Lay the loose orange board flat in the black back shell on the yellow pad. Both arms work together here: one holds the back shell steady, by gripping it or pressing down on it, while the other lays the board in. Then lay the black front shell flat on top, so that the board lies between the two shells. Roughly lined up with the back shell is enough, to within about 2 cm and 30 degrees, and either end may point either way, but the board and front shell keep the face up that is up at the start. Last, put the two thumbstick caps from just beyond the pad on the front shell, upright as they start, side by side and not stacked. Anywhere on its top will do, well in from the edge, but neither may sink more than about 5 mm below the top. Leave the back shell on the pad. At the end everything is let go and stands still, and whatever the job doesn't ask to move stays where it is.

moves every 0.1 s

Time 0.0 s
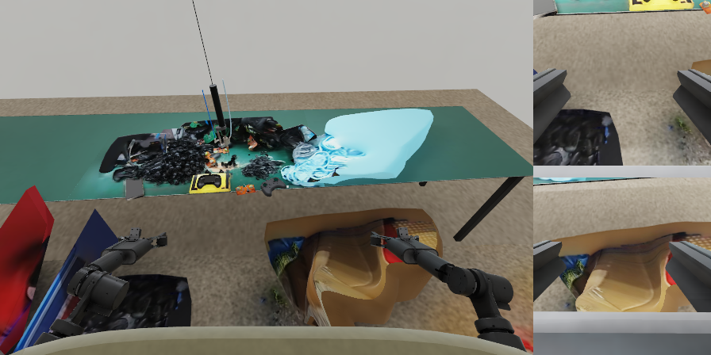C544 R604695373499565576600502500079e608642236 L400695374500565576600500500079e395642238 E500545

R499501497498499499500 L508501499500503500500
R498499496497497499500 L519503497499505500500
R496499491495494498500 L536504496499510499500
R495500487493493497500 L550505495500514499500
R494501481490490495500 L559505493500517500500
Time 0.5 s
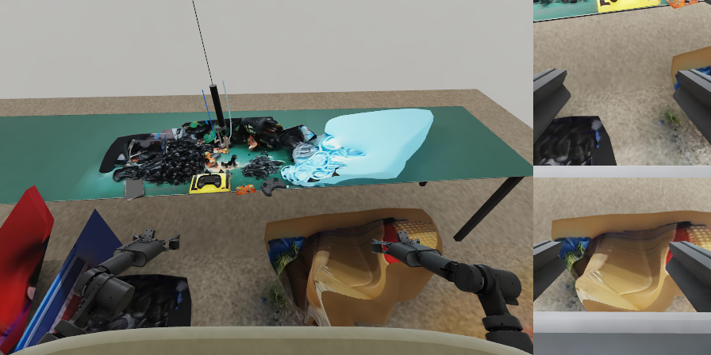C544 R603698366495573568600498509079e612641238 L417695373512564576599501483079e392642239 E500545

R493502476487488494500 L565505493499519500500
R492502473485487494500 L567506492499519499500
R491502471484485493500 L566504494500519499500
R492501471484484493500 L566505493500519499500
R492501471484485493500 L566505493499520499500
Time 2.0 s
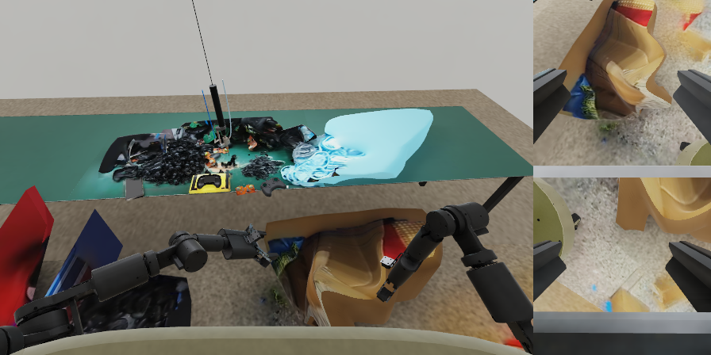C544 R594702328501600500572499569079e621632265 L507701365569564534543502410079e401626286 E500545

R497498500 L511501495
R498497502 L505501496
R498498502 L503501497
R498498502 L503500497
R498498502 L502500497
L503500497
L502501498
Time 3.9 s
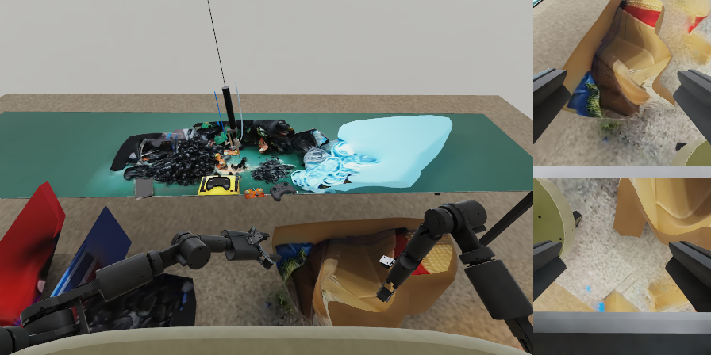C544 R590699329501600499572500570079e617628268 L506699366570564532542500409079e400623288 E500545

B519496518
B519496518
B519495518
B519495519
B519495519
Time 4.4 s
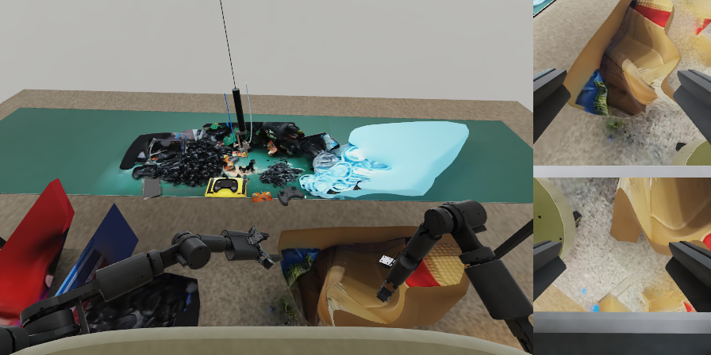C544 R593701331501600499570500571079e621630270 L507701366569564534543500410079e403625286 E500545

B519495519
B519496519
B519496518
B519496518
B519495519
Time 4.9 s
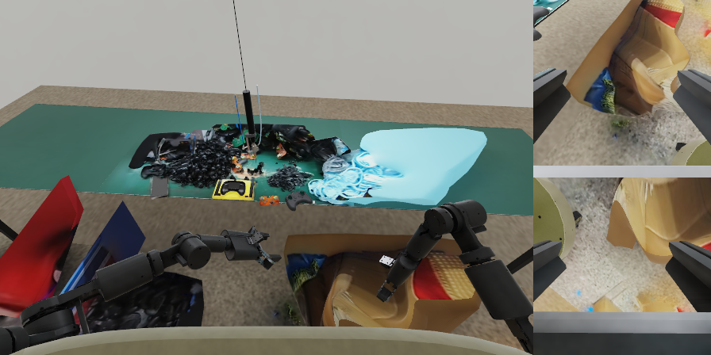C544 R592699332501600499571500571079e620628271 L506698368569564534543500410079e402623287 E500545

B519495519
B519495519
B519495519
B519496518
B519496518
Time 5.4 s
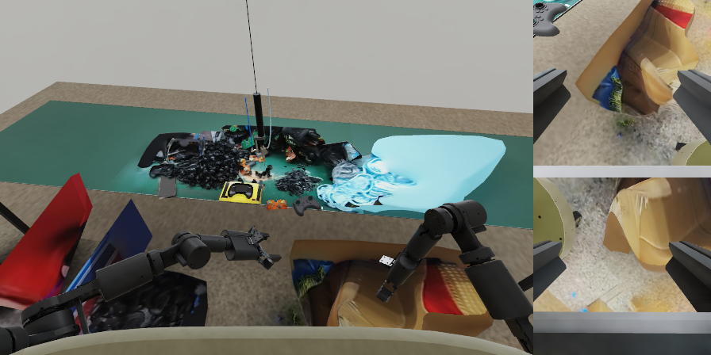C544 R596699327501600499571500570079e623628266 L511698364570564533542500409079e405622284 E500545

B519496518
B519495519
B519495519
B519495519
B519495519
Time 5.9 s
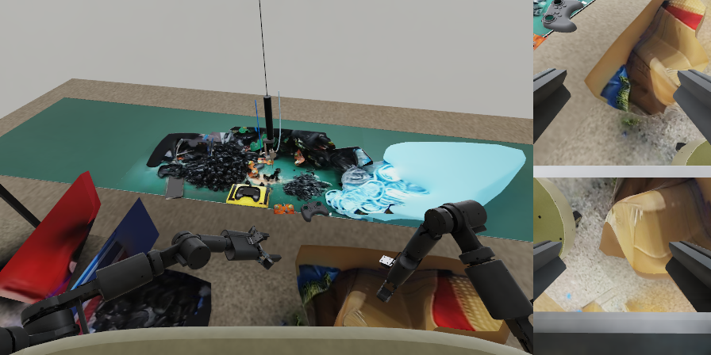C543 R591697333501600499570500571079e619626273 L505696368569564534544500410079e401621288 E500545

B519496519
B519496519
B519496518
B519496518
B519496518
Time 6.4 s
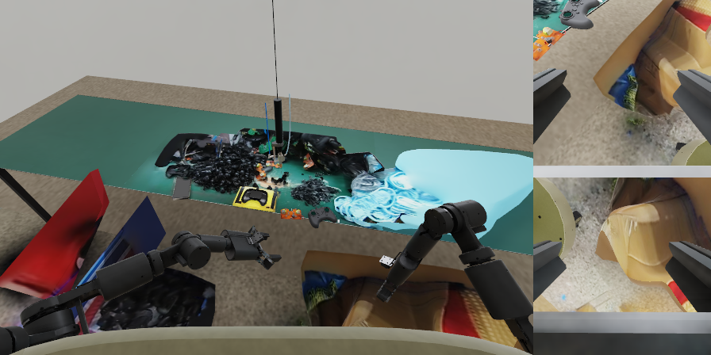C544 R590701329501600499571500571079e617630268 L505701365569564533543500410079e400625285 E500545

B519496519
B519497519
B519497519
B519497519
B519497519
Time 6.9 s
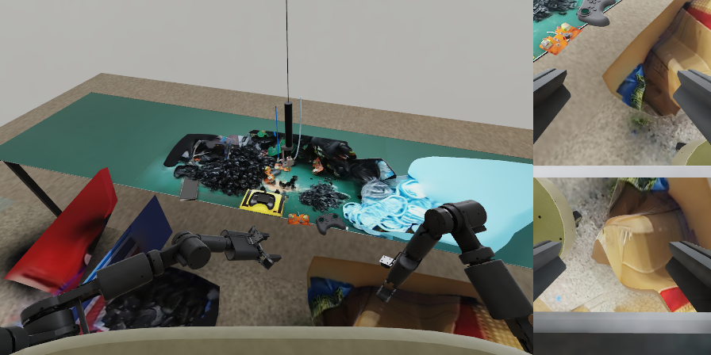C544 R591697332501600499570500571079e618627271 L505697367569564534543500410079e401621287 E500545

B519496519
B519496518
B520496518
B520497518
B520497519
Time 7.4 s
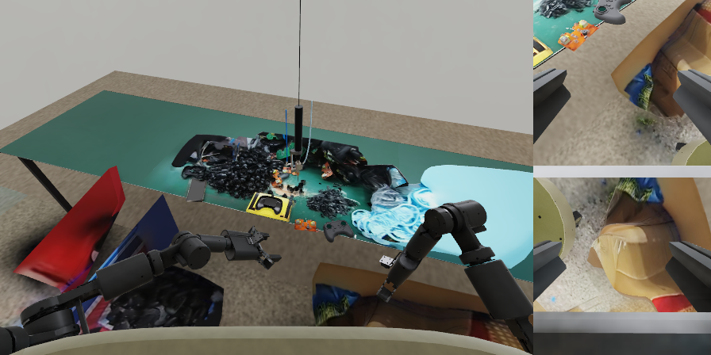C544 R596700332501600499571500570079e623630271 L511700368569564533543500410079e406624288 E500545

B519497519
B519497519
B519496519
B519496519
B519496519
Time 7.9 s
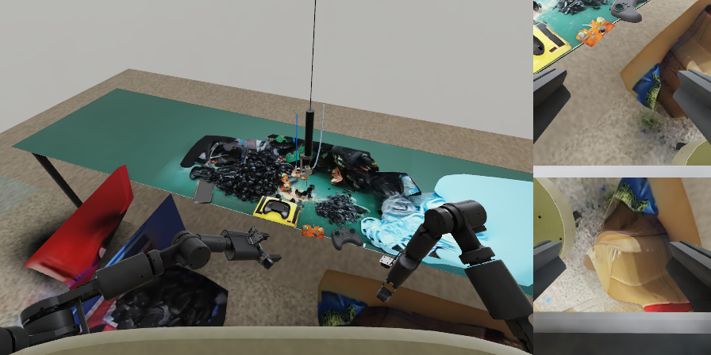C544 R595697328501600499570500571079e622626267 L509696363569564534543500410079e405621283 E500545

B519496519
B519497518
B520497518
B520497518
B520496519
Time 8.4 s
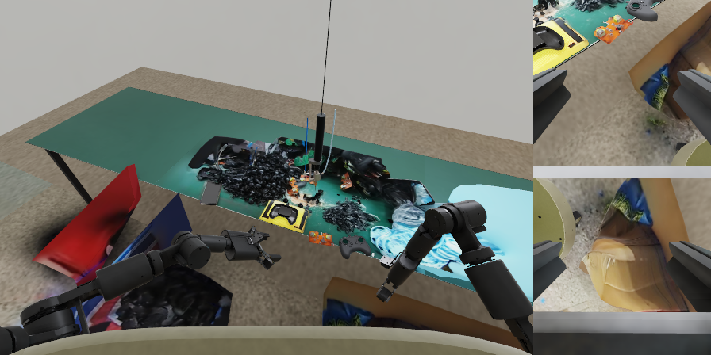C545 R594701332501600499571500571079e621630271 L509700368569564533543500410079e404625288 E500545

B519496519
B519496519
B519497519
B519497519
B519497518
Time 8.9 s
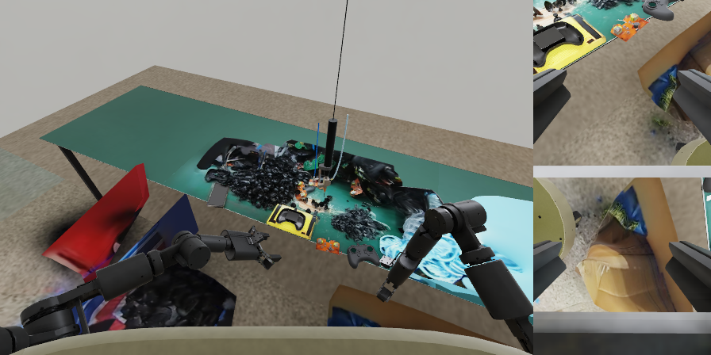C544 R589699331501600499570500572079e617629270 L503699365569564534544500410079e399623284 E500545

B519496518
B519496519
B520496519
B520496519
B520496519
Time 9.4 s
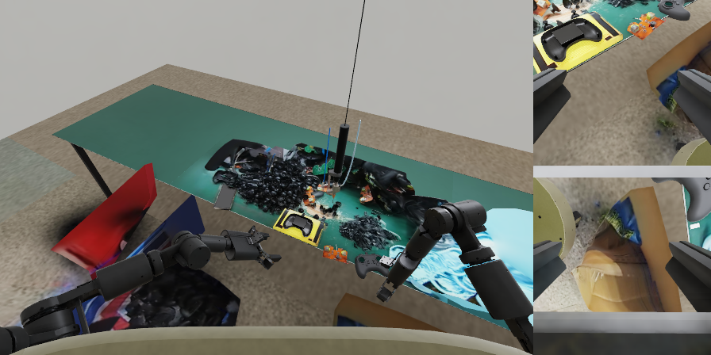C544 R594700332501600499571500571079e622629271 L509699368569564533543500410079e404624288 E500545

B519496518
B519496518
B519497519
B519497519
B519497519
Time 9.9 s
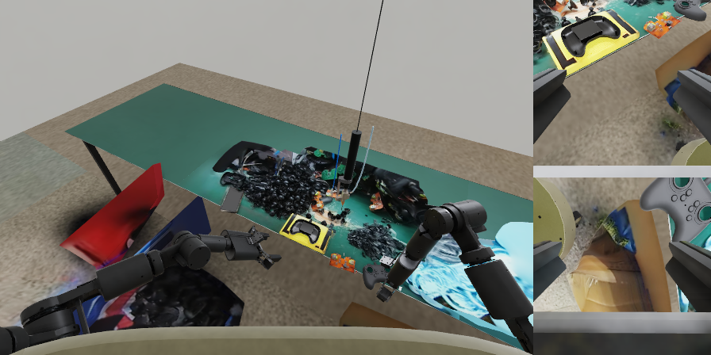C545 R592703329501600499571500570079e619632268 L507702365570564533542500409079e401627286 E500545

B519496519
B519496519
B520496519
B520496518
B520496518
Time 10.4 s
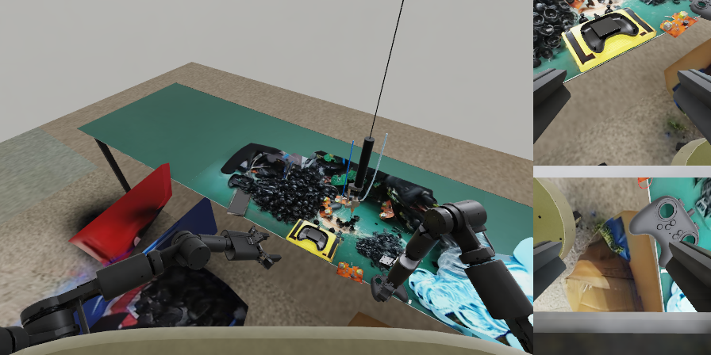C544 R590699330501600499571500570079e617628269 L505698367570564533542500409079e399622288 E500545

B519496519
B519496519
B519496519
B519496519
B519496518
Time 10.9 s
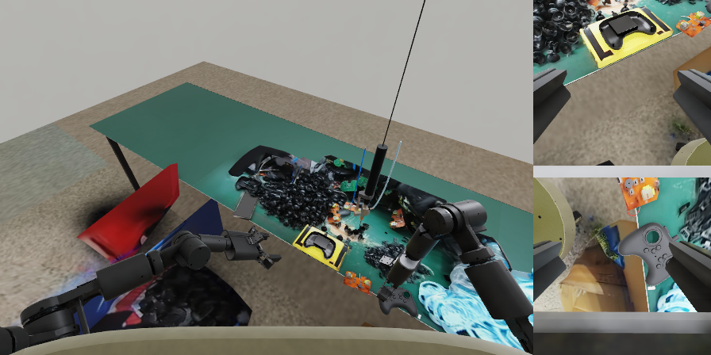C545 R593701331501600499570500571079e621630270 L508701366569564534544500410079e403625286 E500545

B519496518
B519496518
B519496519
B520496519
B515497514
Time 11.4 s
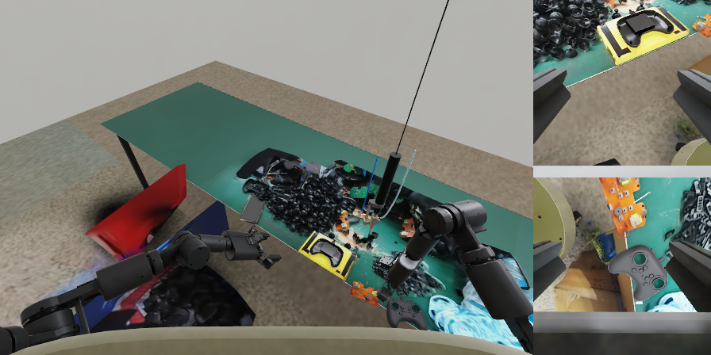C545 R593699332501600499571500570079e620629270 L508699368570564533542500409079e402623289 E500545

B510498509
B505499505
hold
hold
hold
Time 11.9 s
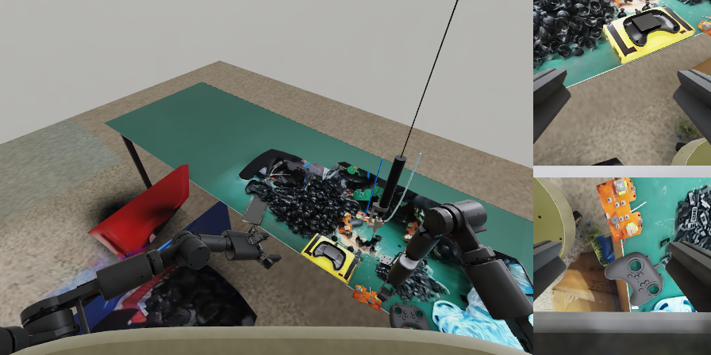C545 R593699331501600499572500570079e620629269 L508699367570564532542500409079e404623289 E500545

hold
R499506501500497500484 L508503501500500500460
R497512503500495500484 L516506503500500500460
R495523506501490500488 L533511506500501499460
R493531509501486500500 L545515508501501498460
R494534509500485500500 L551517509500500498469e580465519
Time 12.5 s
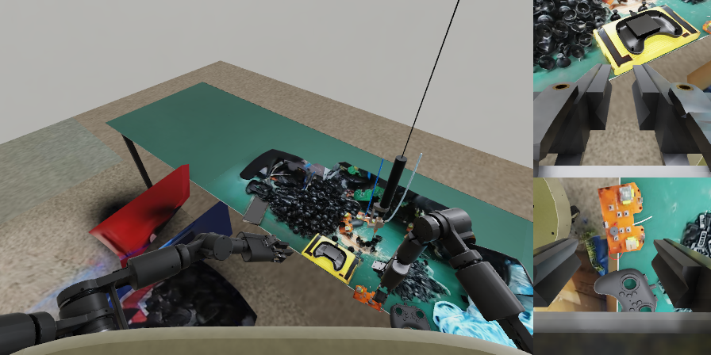C545 R591710333501600500558500582060e619630270 L522706370570564532540503408009e420617294 E500545

R494535509500485500500 L552510504502496499483
R496522506500492500500 L536503502500498498500e523504509
R499506501 L514505501500504499500
L502506505497502499500
R500514502 L514510503502500500500
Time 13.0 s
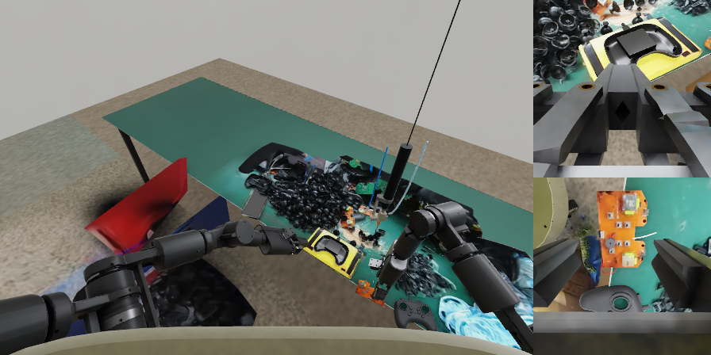C544 R586706336501600499548500587060e616626274 L532697372571562531540500408000e431605300 E500545

R499513502 L515509504502500500500
R500505500 L507507503499503499500
R499514501500499500500 L515509503501499499500
R500514502 L515510502501499500500
R500506501 L509507502500505500500
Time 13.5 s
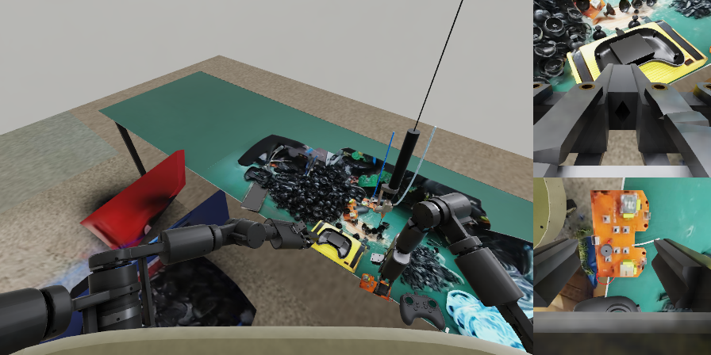C545 R586700334501600499547500588060e617627274 L540690370572561533541501409000e433602299 E500545

R500513501 L509511504501500499500
R500513500 L509512503501500500500
R499505500 L505507502499503500500
R500512501 L509511503501500499500
R500513501 L509511503501500499500
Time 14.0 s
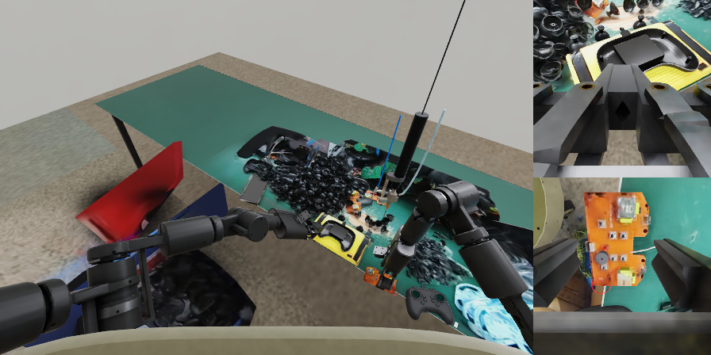C544 R585693337501600500547500588060e617625279 L543682374573560532540501408000e432599303 E500545

R500506500 L505508501500503501500
R500506500 L505507503
R500510500 L507511503
R500508500 L504508502
R500504500 L501505501
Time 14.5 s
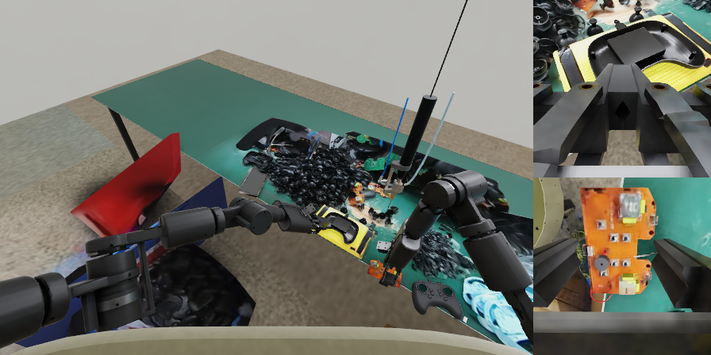C544 R586684334501600499548500588060e618623278 L546674373573561531539500408000e433595303 E500545

hold
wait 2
R501501501 L500500500500497498500
R501503502 L499503500501494497500
R500504501 L499505499502496498500
R500505501 L499504499502497498500
